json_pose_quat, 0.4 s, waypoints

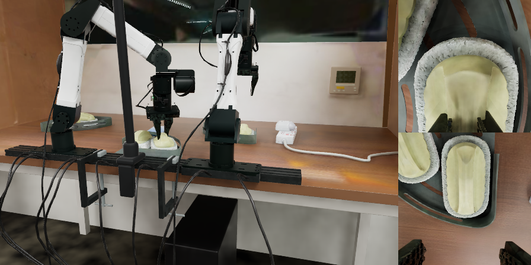R 374 -238 182, 12 1 -99, 11 -99 0, 51. L 152 -17 56, 16 8 -98, 50 -87 1, 12. Camera -749 -422 288, 93 29 -22, 30 -95 0
{"right": {"position": [0.374, -0.238, 0.182], "rotation": [0.003, -0.997, -0.053, -0.061], "gripper": 0.051}, "left": {"position": [0.152, -0.017, 0.056], "rotation": [0.019, -0.962, -0.258, -0.086], "gripper": 0.012}}

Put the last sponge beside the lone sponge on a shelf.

{"right": {"position": [0.371, -0.241, 0.204], "rotation": [0.004, -0.995, -0.054, -0.081], "gripper": 0.052}, "left": {"position": [0.151, -0.016, 0.053], "rotation": [0.020, -0.963, -0.257, -0.078], "gripper": 0.000}}
